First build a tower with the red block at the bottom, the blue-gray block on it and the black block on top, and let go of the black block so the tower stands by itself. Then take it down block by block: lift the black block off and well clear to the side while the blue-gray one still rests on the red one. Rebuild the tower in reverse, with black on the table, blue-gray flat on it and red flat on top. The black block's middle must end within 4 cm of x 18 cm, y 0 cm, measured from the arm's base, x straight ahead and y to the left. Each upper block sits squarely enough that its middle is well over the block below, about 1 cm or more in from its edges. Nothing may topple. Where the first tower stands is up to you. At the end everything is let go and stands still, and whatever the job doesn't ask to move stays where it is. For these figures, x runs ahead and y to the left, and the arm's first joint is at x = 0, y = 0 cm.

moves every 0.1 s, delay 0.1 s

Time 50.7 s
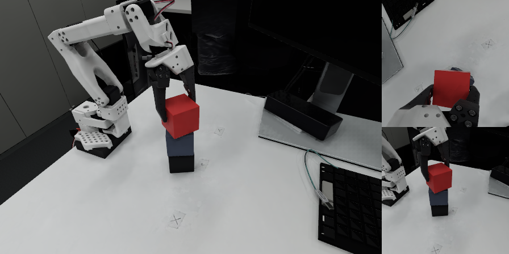C538 R497555331540591486579474556051

R500501502
R500501501500499501528
R500500501500500500528
R500500501500500500522
R501500500500500501506
R500501500
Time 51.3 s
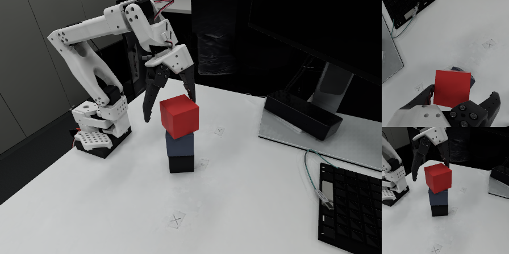C538 R497554332540590486578474557077

hold
hold
R502499501500499500500
R505498503500497500500
R503491502
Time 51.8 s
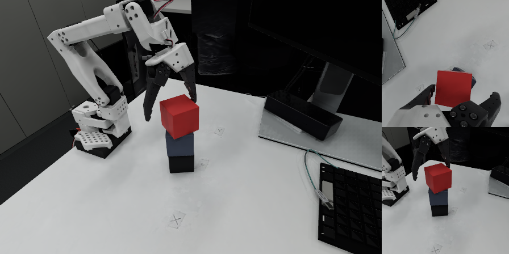C538 R498554332541590486577473558078

R500484501500499500500
R495478502498500495500
R491475504497500490500
R491478504497500489500
R492483503497500490500
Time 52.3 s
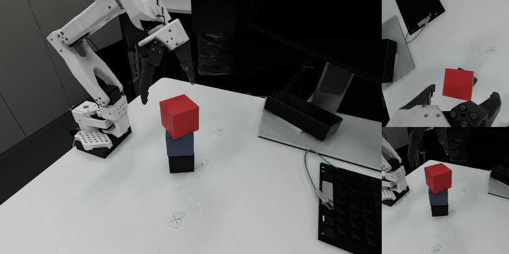C538 R496544333549586484574468560078

R495491502498500495500
R498496501
hold
hold
hold
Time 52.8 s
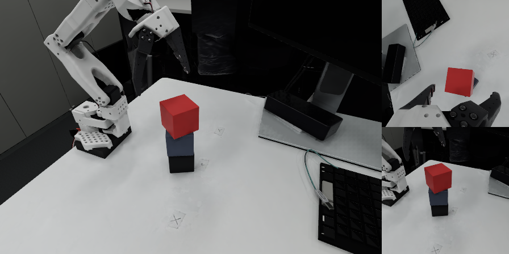C538 R495541333555581483571465561078

hold
hold
hold
hold
hold
hold
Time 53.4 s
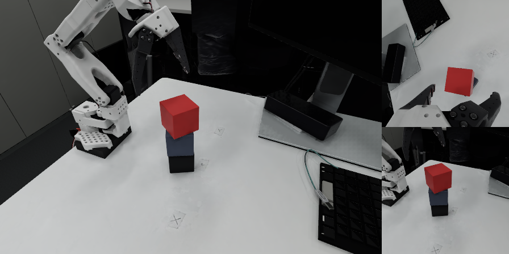C538 R495541334555582483571465561078

hold
hold
hold
hold
hold
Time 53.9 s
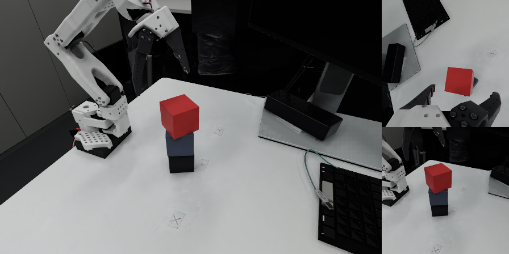C538 R495541334555582483571465561078

done
